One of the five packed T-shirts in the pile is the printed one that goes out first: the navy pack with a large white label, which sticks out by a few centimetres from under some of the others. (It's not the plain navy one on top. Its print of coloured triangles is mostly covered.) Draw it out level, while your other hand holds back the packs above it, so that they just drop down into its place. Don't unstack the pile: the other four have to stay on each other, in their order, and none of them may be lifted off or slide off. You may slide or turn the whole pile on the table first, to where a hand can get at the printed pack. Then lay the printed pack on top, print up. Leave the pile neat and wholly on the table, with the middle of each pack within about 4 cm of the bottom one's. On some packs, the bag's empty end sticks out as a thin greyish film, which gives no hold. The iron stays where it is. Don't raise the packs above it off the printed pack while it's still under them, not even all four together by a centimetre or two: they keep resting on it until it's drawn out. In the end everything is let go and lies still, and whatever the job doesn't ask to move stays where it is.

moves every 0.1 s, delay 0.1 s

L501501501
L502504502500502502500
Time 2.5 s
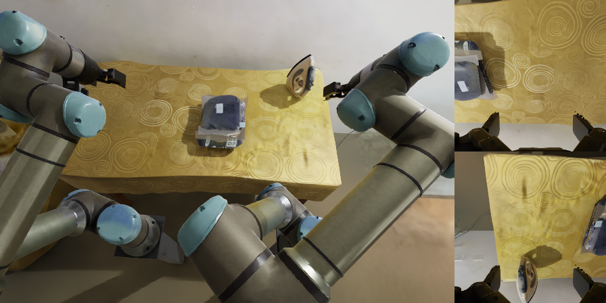C560 R589641374501588547400497506087 L410638384505587549400502506088

L505508505499505504500
L508513508498509507500
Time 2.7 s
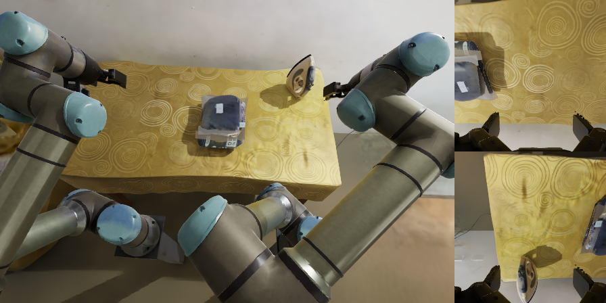C560 R589641374501588547400497506087 L410639384504587549400500508088

L511518511498512509500
L514522512498515512500
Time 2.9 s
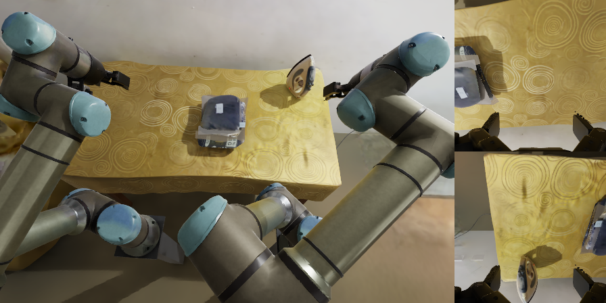C560 R589641374501588547400497506087 L412641386503588547401496514088

L517526513497518514500
L519529514496520515500
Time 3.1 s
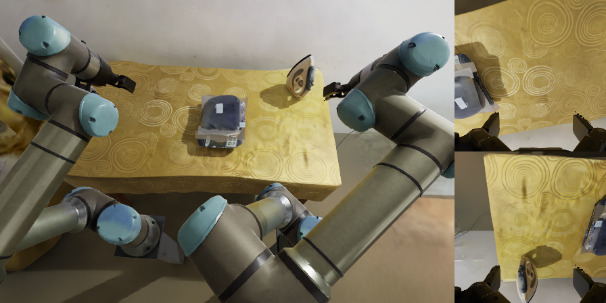C560 R589642374501588547400497506087 L414645388500589546404488524088

L521533515496522517500
L524535515496525518500
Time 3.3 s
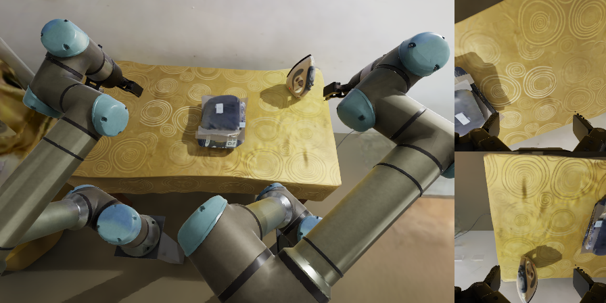C560 R589642374501588547400497506087 L418651391497590543409480536088

L527538514495528520500
L528540512495530522500
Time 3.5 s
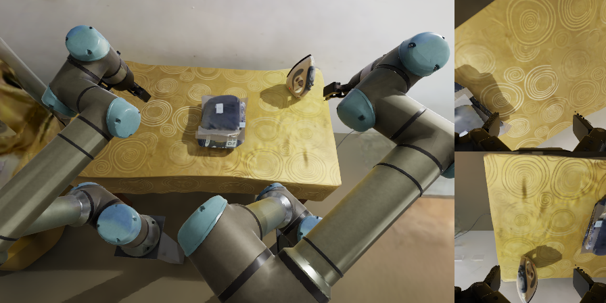C560 R589642374501588547400497506087 L422657394493591542419470551088

L530542511495532523500
L531543509494533524500
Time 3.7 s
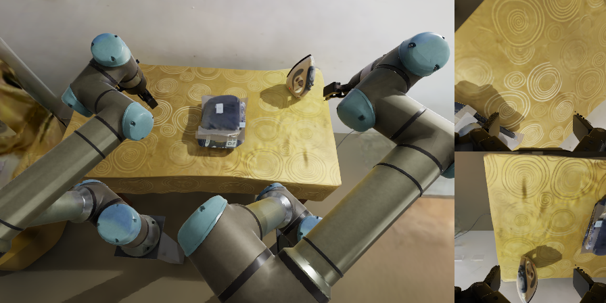C560 R589642374501588547400497506087 L427665396488591541436462567088

L533543507493535525500
L534543505494536527500
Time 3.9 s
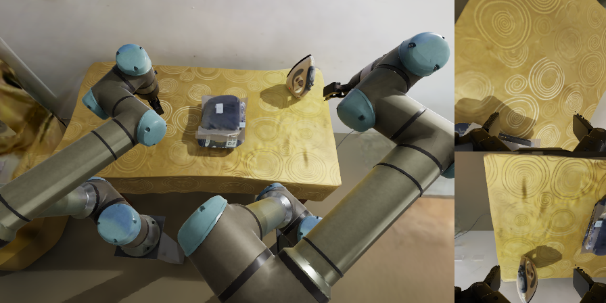C560 R589642374501588547400497506087 L431671397485590540452458577088

L534543503494538527500
L534544500493539528500
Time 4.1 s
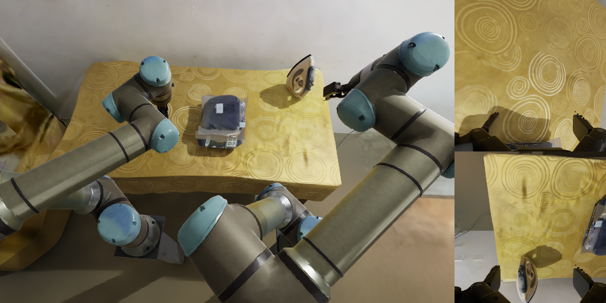C560 R589642374501588547400497506087 L439681398477588541486455588088

L533542498492540529500
L534541496493540531500
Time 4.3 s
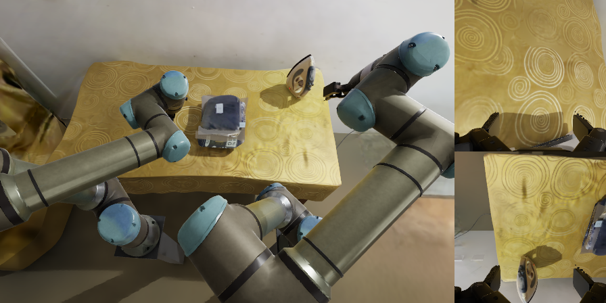C560 R589642374501588547400497506087 L445689398472586544517460590088

L533539494493540531500
L532537492493540532500
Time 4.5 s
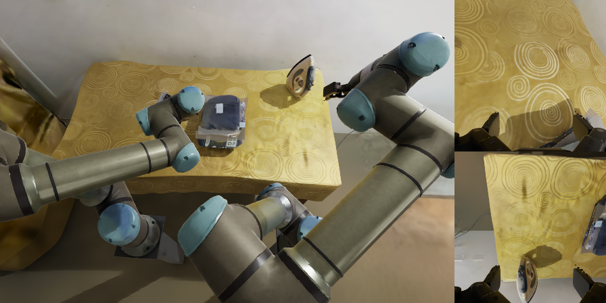C560 R589642374501588547400497506087 L452696398467581548547470583088

L531534491493540532500
L530532489494539533500
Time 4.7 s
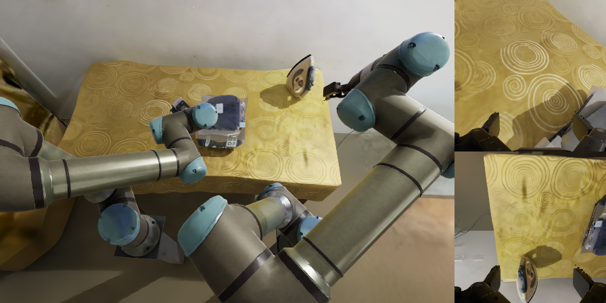C560 R589642374501588547400497506087 L457703396464577553571486569088

L530530488494538533500
L528528487495537534500
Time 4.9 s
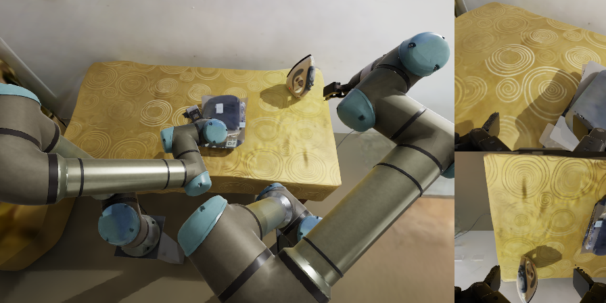C560 R589642374501588547400497506087 L463709394462571560587505549088

L527525487495536534500
L526522486496535533500
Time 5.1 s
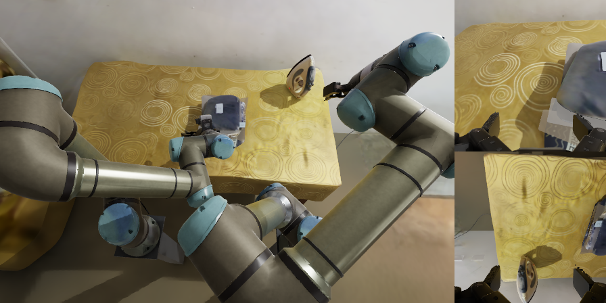C560 R589642374501588547400497506087 L468714392462565566593527527088

L526519485497533533500
L524517485498532532500
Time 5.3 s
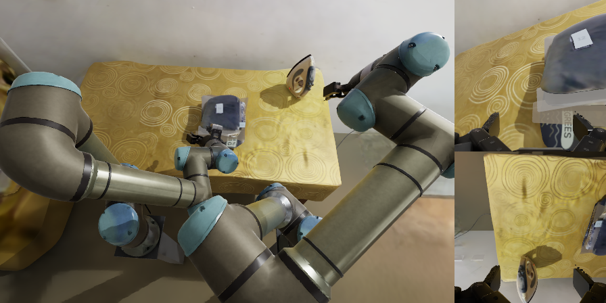C560 R589642374501588547400497506087 L473718389465559573588547505088

L523515485499530531500
L521513486500528530500
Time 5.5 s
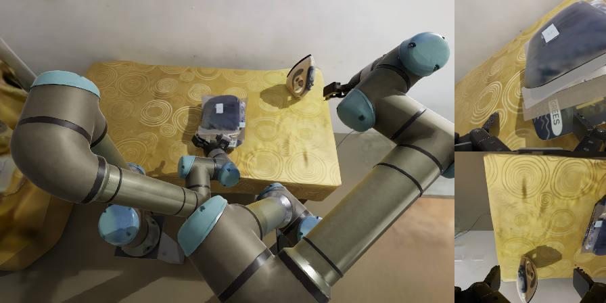C560 R589642374501588547400497506087 L476720387468554578580560492088

L521511485501525529500
L519510486502523527500
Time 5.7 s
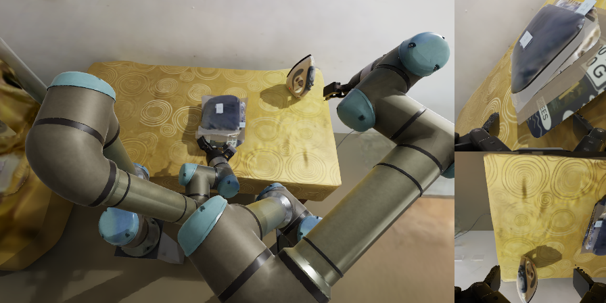C560 R589642374501588547400497506087 L481723384474547584559577476088

L517508486502521525500
L515507488503520523500
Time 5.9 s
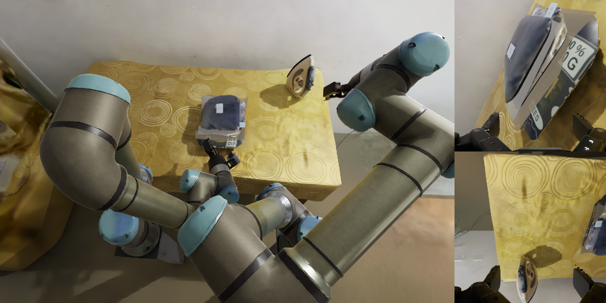C560 R589642374501588547400497506087 L485725381479541588541586470088

L514505488503517521500
L513504490503515518500
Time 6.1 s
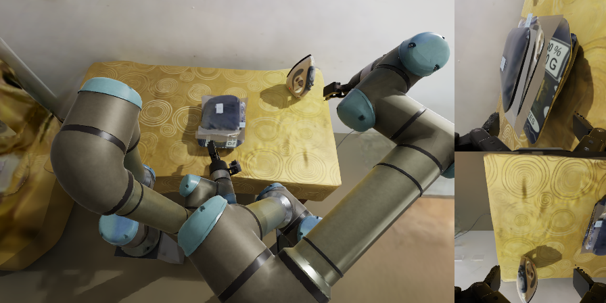C560 R589642374501588547400497506087 L487726379484537592524591467088

L511503491503512515500
L508502493502510511500
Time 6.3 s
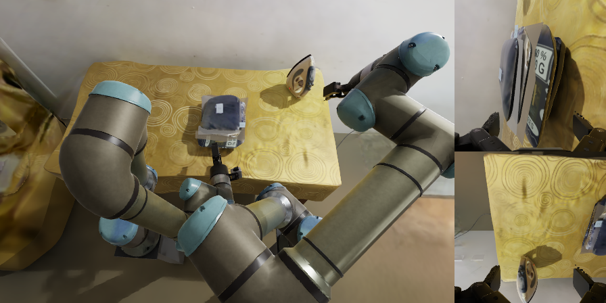C560 R589642374501588547400497506087 L489727377487534593513594467088

L506502494502507508500
L504501497501504505500
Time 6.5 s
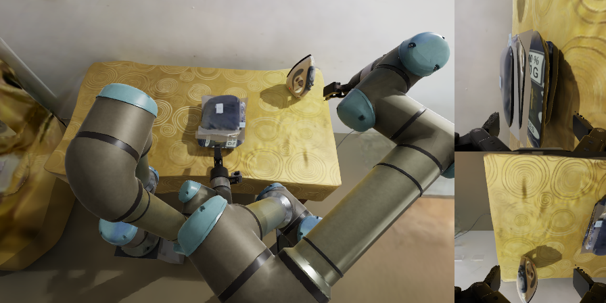C560 R589642374501588547400497506087 L491727376492532594502595468088

L502501498
hold
